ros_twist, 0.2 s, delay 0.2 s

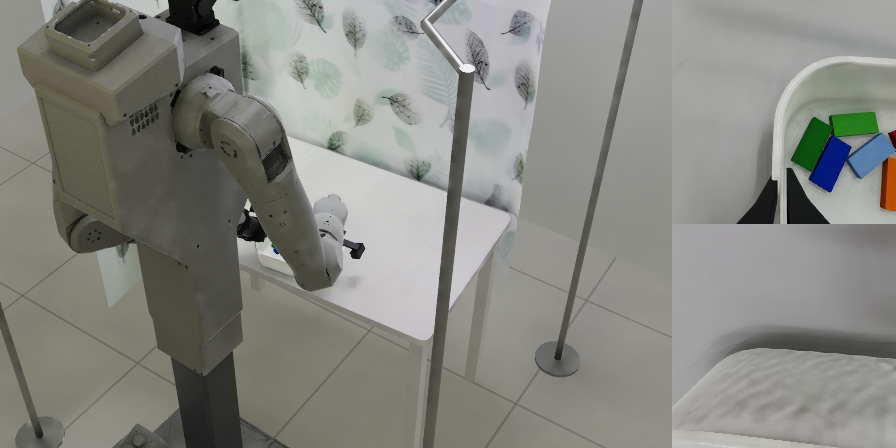R 468 -58 22, 9 12 -99, -97 -20 -11, 25. L 413 129 57, 63 2 -77, 19 -97 13, 5. Base. Camera -1149 -1272 1922, 61 44 -66, 59 -81 0

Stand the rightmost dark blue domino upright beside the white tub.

right_twist: {linear: {x: -0.002, y: -0.005, z: 0.009}, angular: {x: -0.02, y: 0.01, z: 0.00}}
right_gripper: {position: 0.000}
left_twist: {linear: {x: 0.000, y: 0.000, z: 0.000}, angular: {x: 0.00, y: 0.00, z: 0.00}}
left_gripper: {position: 0.002}
cmd_vel: {linear: {x: 0.000, y: 0.000}, angular: {z: 0.00}}
